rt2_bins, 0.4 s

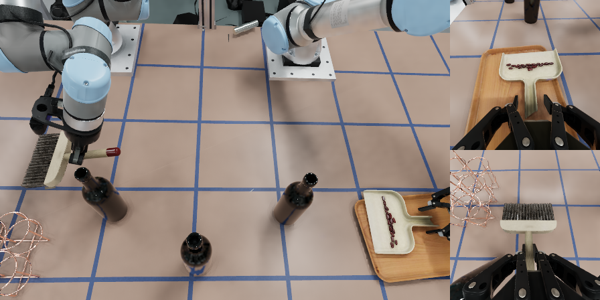R 511 -295 131, 1 -40 -92, -100 0 -1, 20. L 651 637 29, -1 -54 -84, -100 1 0, 61. Camera 872 47 801, -49 4 -87, 1 100 4

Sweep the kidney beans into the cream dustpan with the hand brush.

0 132 111 123 125 128 128 255 128 128 139 128 128 128 0
